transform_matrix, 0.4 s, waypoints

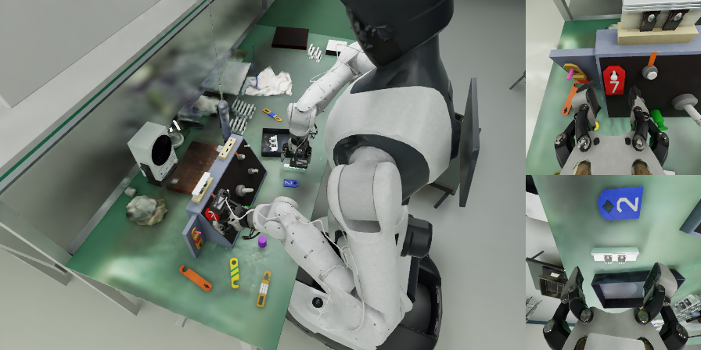R 258 -171 53, -2 7 -100, 96 26 0, 111. L 379 251 156, 86 7 -50, 7 -100 -1, 53. Camera 48 628 995, 26 -56 -79, -91 -41 0
right matrix: -0.262 0.965 -0.021 0.258 0.962 0.262 0.074 -0.171 0.077 -0.001 -0.997 0.053; gripper: 0.111
left matrix: 0.501 0.074 0.862 0.379 0.031 -0.997 0.067 0.251 0.865 -0.007 -0.502 0.156; gripper: 0.053

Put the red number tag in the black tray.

right matrix: -0.262 0.965 -0.022 0.258 0.962 0.263 0.076 -0.171 0.079 -0.001 -0.997 0.053
left matrix: 0.495 0.066 0.866 0.392 0.025 -0.998 0.062 0.251 0.868 -0.009 -0.496 0.149
